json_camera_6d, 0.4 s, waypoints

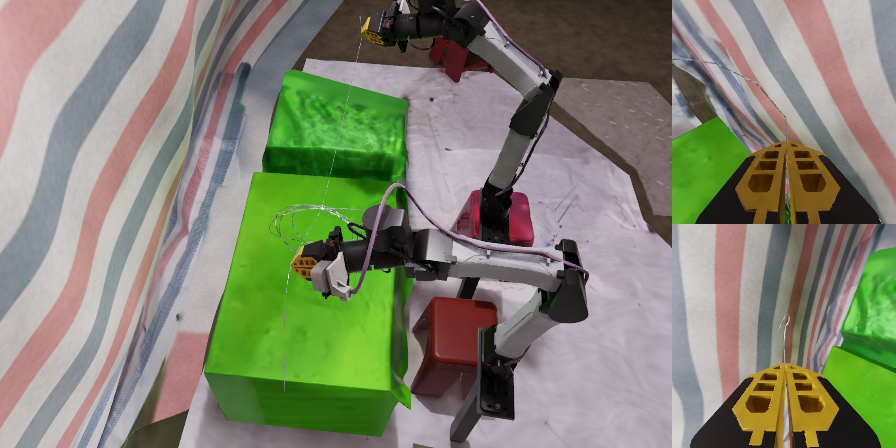R 72 -455 1259, -88 -7 46, 42 34 84, 0. L -70 73 968, -98 14 16, -19 -90 -39, 0. Camera 1192, 0 -61 -80
{"right": {"position": [0.072, -0.455, 1.259], "rotation": [0.219, -0.938, 0.270, 0.416, 0.340, 0.843], "gripper": 0.000}, "left": {"position": [-0.070, 0.073, 0.968], "rotation": [-0.093, 0.409, -0.908, -0.194, -0.902, -0.386], "gripper": 0.000}}

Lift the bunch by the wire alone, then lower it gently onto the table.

{"right": {"position": [0.070, -0.461, 1.254], "rotation": [0.235, -0.928, 0.288, 0.400, 0.362, 0.842], "gripper": 0.000}, "left": {"position": [-0.074, 0.068, 0.948], "rotation": [-0.109, 0.440, -0.891, -0.152, -0.894, -0.423], "gripper": 0.000}}
